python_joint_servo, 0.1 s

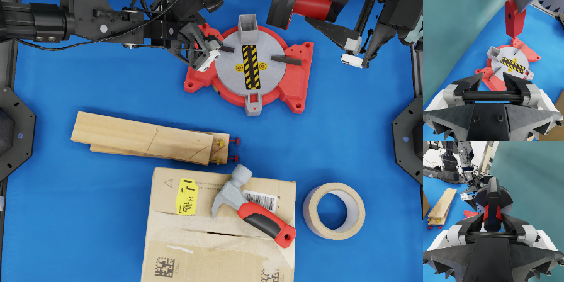R joints -37 -35 60 -49 -18 27, 166 -162 258, 41 87 -26, 87 -29 41, 44. L joints 19 10 26 34 15 -46, 192 13 121, 39 -56 -73, -82 -57 0, 53. Camera -178 7 784, 23 0 -97, 2 -100 1
right.servo_j([-0.647, -0.603, 1.050, -0.847, -0.310, 0.479])
right.gripper.move(0.044)
left.servo_j([0.340, 0.179, 0.449, 0.593, 0.258, -0.795])
left.gripper.move(0.053)

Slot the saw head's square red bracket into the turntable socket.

right.servo_j([-0.765, -0.511, 1.098, -0.899, -0.580, 0.308])
right.gripper.move(0.020)
left.servo_j([0.347, 0.211, 0.422, 0.570, 0.254, -0.769])
left.gripper.move(0.054)
